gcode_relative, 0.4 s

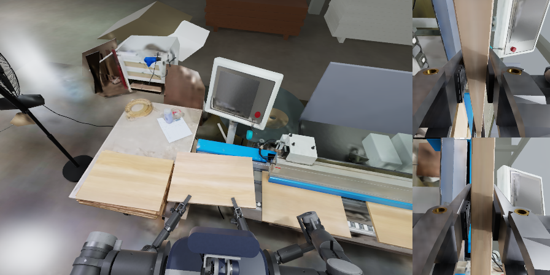R 407 -106 148, 94 35 0, 0 0 100, 15. L 399 154 147, 90 -44 0, 1 0 100, 15. Camera -54 42 1288, 63 3 -78, 8 -100 2

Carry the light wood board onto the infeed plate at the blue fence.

T1 G91 G1 X1.4 Y-16.8 Z-0.5 A-0.1 B0.3 C-3.0 S0.0
T2 G91 G1 X15.4 Y-15.9 Z-0.5 A-0.1 B0.4 C-3.0 S0.0
